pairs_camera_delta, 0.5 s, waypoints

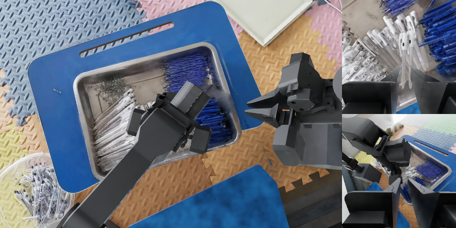R 146 -10 498, -76 3 65, 34 -83 44, 13. L -3 44 707, 3 5 100, 97 26 -4, 16. Camera 761, 0 -17 -98

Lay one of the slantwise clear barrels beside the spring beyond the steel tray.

R: position x=+0 y=+0 z=+0 rotation rx=+0.0 ry=+0.0 rz=-0.1 grip=+1 | L: position x=-2 y=-2 z=+18 rotation rx=-0.4 ry=+0.3 rz=+0.8 grip=-1
